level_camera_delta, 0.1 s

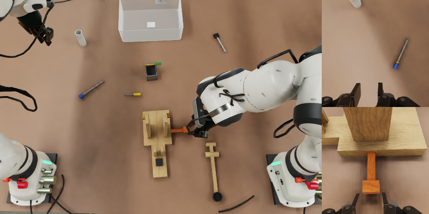R 122 1135 415, -56 83 -5, -8 1 100, 36. L -458 822 667, 1 100 0, 91 0 -42, 30. Camera 1154, -1 91 42, 100 1 0

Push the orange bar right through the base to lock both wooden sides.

R509495502500501507501 L500500500500500500499
